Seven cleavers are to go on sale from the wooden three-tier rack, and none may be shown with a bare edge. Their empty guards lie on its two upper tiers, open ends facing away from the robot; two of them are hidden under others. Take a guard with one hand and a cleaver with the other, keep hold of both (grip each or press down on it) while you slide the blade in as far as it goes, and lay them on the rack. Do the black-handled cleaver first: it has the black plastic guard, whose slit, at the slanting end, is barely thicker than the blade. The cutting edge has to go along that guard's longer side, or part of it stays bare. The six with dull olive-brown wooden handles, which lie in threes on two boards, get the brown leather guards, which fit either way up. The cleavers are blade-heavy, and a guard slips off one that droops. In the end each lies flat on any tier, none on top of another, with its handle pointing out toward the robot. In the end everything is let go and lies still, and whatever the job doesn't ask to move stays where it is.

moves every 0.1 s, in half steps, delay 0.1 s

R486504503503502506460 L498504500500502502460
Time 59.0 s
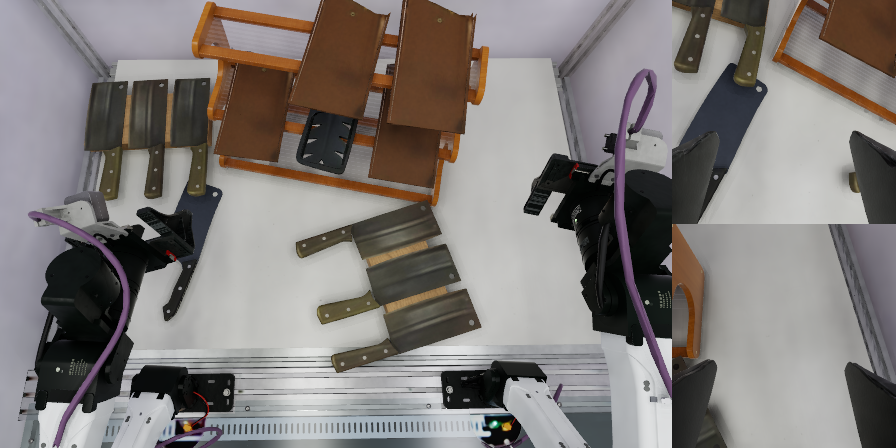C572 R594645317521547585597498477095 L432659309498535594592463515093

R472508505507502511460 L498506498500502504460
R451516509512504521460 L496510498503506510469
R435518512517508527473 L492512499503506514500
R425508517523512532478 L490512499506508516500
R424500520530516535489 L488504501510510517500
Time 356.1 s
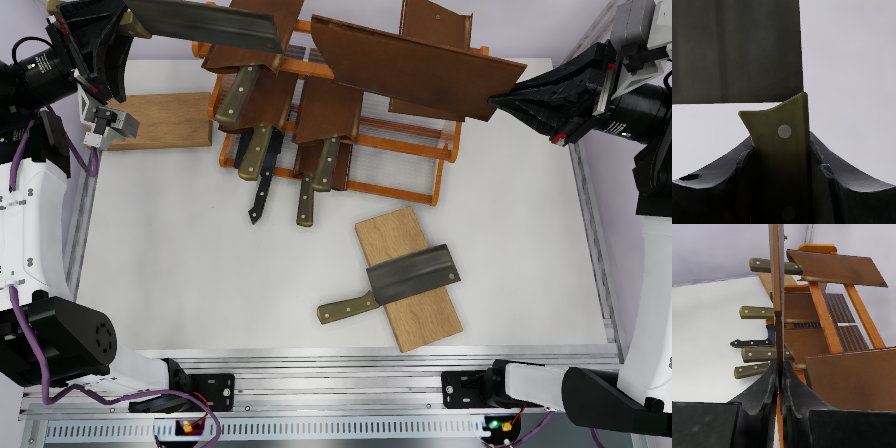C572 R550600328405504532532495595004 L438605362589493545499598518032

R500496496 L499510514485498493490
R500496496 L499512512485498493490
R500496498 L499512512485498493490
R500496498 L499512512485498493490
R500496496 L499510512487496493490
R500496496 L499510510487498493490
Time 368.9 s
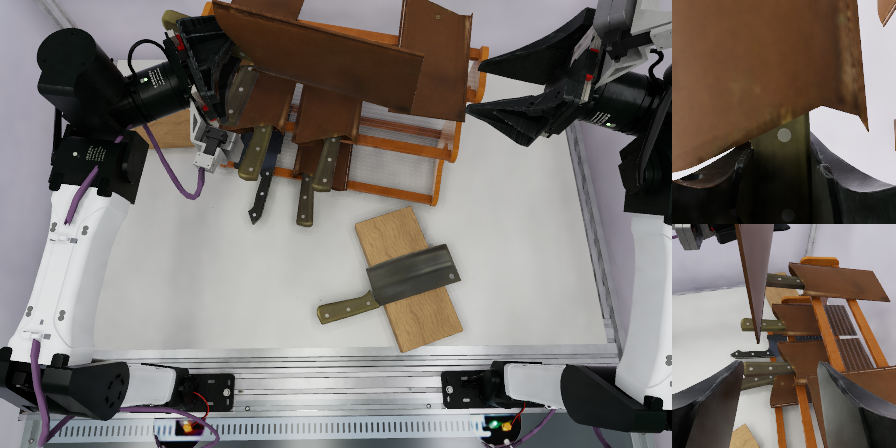C572 R546597329406503533533494594055 L475602352591496541500600508031

R537542512510538481474 L442482506498486480490
R532548515516544476480 L444482501498486478490
R530554519517548472500 L444482501498486480490
R524560520519550468500 L446486501498486480490
R520560522523550464500 L448492503498486480490
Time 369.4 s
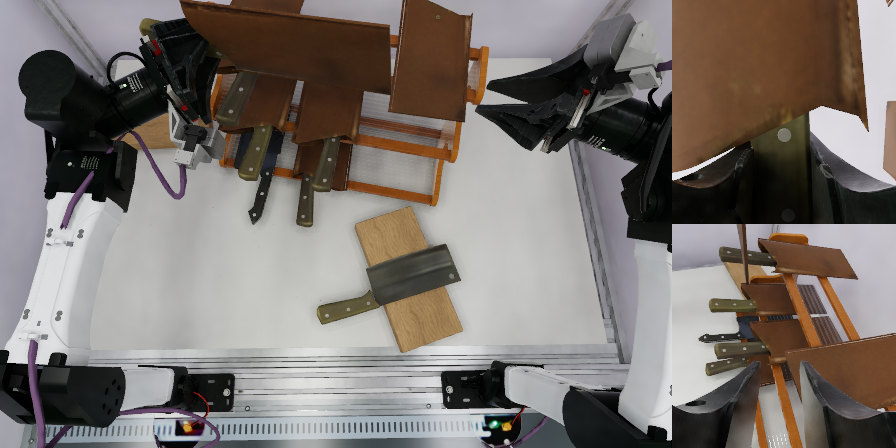C572 R547602328413508548545480587030 L467603353588489546509599505031

R520564524522552460500 L452496503496486480490
R523564526524552457500 L454498502496486480490
R525564526526554455500 L458496504496486482490
R527564526528554455500 L460494504498486484490
R529560525530554455500 L466490505499488488490
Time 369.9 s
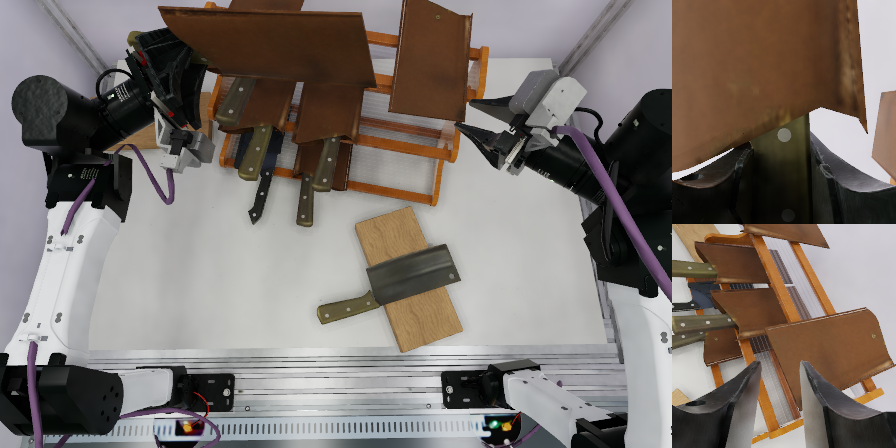C572 R544612327424518562553462576030 L463605352586485549516599503031

R531552525532554455500 L471490507499488490490
R533546525534556454500 L475488509499488492490
R532542523536556454500 L477492508499488492490
R534540521536556454500 L477492508499488492490
R536536521538556454500 L477492508499488492490
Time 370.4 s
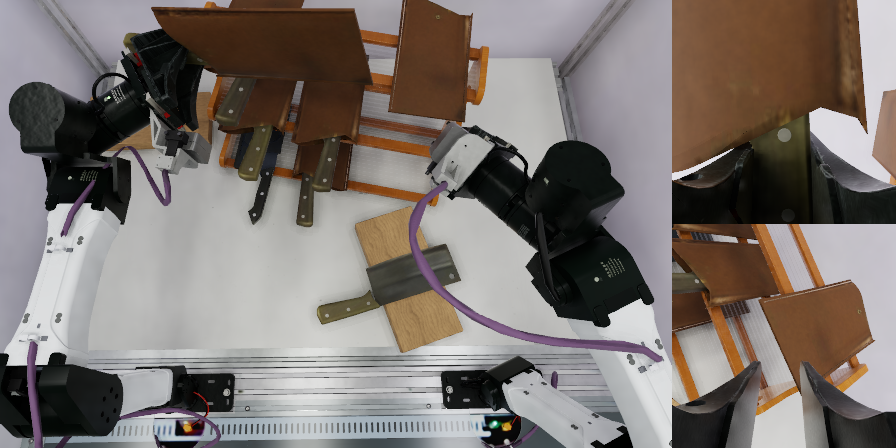C572 R538625327444525579551436557030 L462605352586483549517598503031

R538530518538556456500 L477494508499488492490
R540526514538556456500 L477494510499488492490
R539520510538556458500 L477496510497488494490
R539518506536556458500 L477494510497488494490
R537520506534558458500 L477496510497488494490
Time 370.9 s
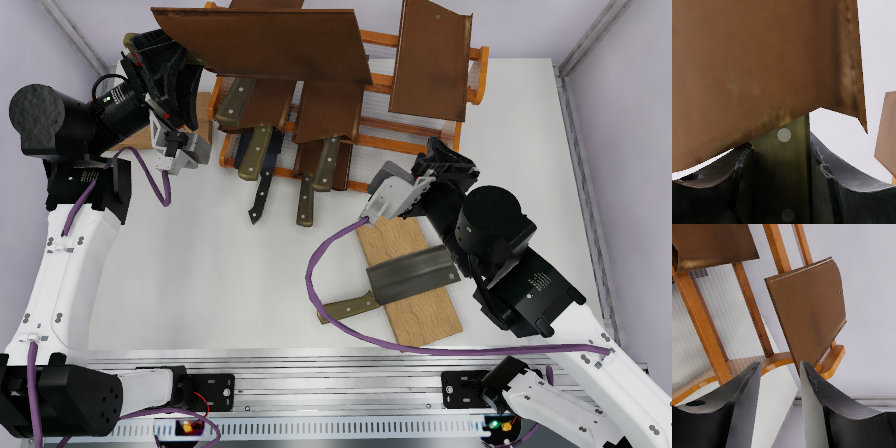C572 R535633326465521591539415535030 L462605352586483549518598504031

R535526507532558457500 L477496510497488494490
R535530507528556457500 L477496510497488494490
R538528502528556457500 L477496510497488494490
R538520500526554461500 L477496510497488494490
R538516498525552463500 L477496510497488494490
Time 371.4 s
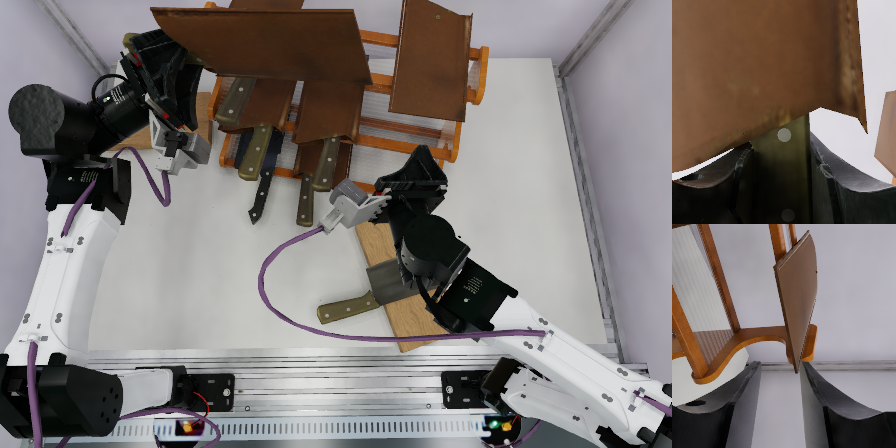C572 R532639327486513598522404516030 L461604352585483549518598504031

R538512502521548468500 L481498510497490494490
R539512504517544470500 L489500509498494496490
R541510510514540477500 L497502506
R540510514512536479500
R540508520507528485500
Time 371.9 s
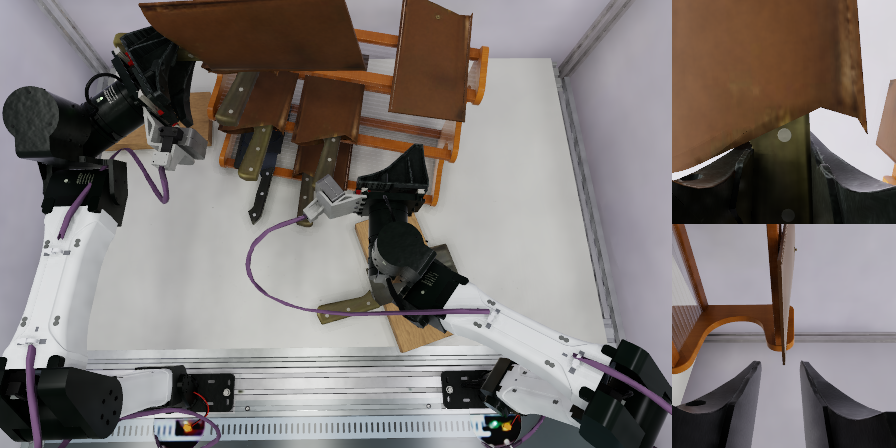C572 R531642330504503600506400502030 L458604353583481553520598503031

R541506524503524492500
R543502524502520496500
R538498522502516498500
R530496517502514500500
R526496518502512500500
